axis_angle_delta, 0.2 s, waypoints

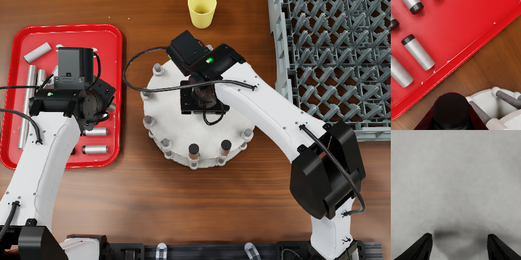R 335 18 118, 11 8 -99, 1 -100 -8, 47. L 340 245 148, 41 2 -91, 77 -55 33, 22. Camera 27 36 915, 30 -1 -95, -1 -100 0

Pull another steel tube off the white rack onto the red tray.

right position: -0.9 -0.8 -2.7; rotation: -0.62 0.78 0.00 4.4; gripper: 4.8
left position: 1.8 1.4 -2.4; rotation: -0.62 0.54 0.57 14.2; gripper: 1.0
